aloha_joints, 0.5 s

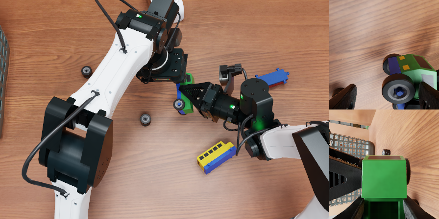R joints 18 106 31 52 -39 67, 350 -16 104, 48 83 -27, -1 -31 -95, 31. L joints -24 122 104 -64 17 -18, 381 16 124, 0 -33 -95, -17 -93 32, 55. Camera 24 60 916, 33 -3 -94, -4 -100 2
[-0.411, 2.127, 1.816, -1.122, 0.293, -0.306, 0.57, 0.322, 1.855, 0.542, 0.905, -0.676, 1.166, 0.32]

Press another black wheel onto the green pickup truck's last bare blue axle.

[-0.376, 2.074, 1.906, -1.259, 0.287, -0.265, 0.57, 0.333, 1.844, 0.562, 0.872, -0.652, 1.155, 0.00]
